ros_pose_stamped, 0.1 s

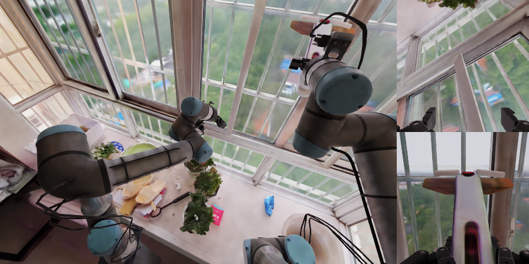R 428 -311 1197, 92 -32 -24, -33 -94 0, 51. L 565 -69 814, 56 -47 -68, 76 62 20, 88. Camera -112 27 1431, 67 2 -74, 6 -100 3
right_pose: {position: {x: 0.4281, y: -0.3113, z: 1.1975}, orientation: {x: 0.777, y: -0.133, z: 0.607, w: 0.102}}
right_gripper: {position: 0.0509}
left_pose: {position: {x: 0.5648, y: -0.0688, z: 0.8139}, orientation: {x: 0.429, y: 0.810, z: -0.083, w: 0.392}}
left_gripper: {position: 0.0876}

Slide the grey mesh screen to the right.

right_pose: {position: {x: 0.4279, y: -0.3114, z: 1.1976}, orientation: {x: 0.777, y: -0.133, z: 0.607, w: 0.102}}
right_gripper: {position: 0.0106}
left_pose: {position: {x: 0.5722, y: -0.0861, z: 0.8001}, orientation: {x: 0.378, y: 0.820, z: -0.097, w: 0.418}}
left_gripper: {position: 0.0873}
